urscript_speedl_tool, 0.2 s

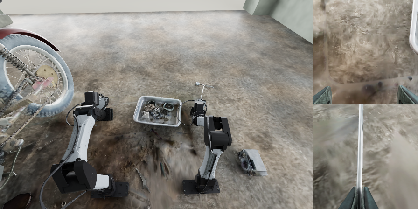R 317 837 615, 31 57 76, 93 -3 -36, 7. L -304 665 449, -1 85 52, 100 -1 3, 63. Camera 892, 0 78 62, 100 1 0

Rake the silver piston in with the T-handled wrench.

speedl(in_tool([0.109, 0.063, 0.228, 0.24, 0.03, -0.10]), a=5) # right
rq_move(255) # right
speedl(in_tool([0.000, 0.000, 0.000, 0.00, 0.00, 0.00]), a=5) # left
rq_move(92) # left
